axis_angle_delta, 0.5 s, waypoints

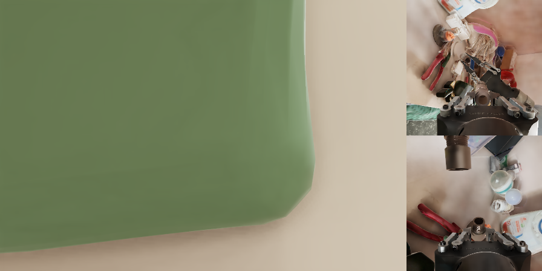R 459 46 104, 55 53 -64, 76 -2 64, 26. L 330 137 217, 45 -78 -44, 8 -45 89, 26. Camera 428 245 1142, -1 -24 -97, -100 4 0

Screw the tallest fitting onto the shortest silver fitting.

right position: 0.7 -6.4 2.3; rotation: -0.48 -0.72 -0.51 19.3; gripper: 0.1
left position: 3.4 -5.9 -1.3; rotation: -0.03 0.06 1.00 8.4; gripper: 0.0
